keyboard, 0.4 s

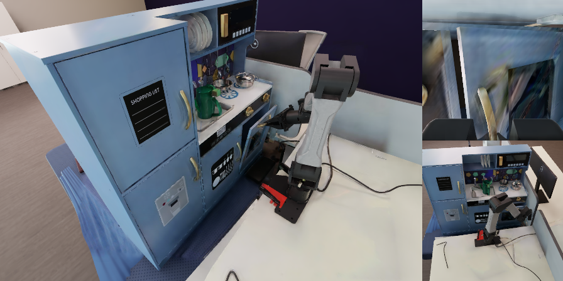R 216 551 739, -62 48 62, 32 88 -35, 8. Camera 599, -4 65 76, 100 6 0

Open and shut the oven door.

> a18 r1 w15 i1 x8
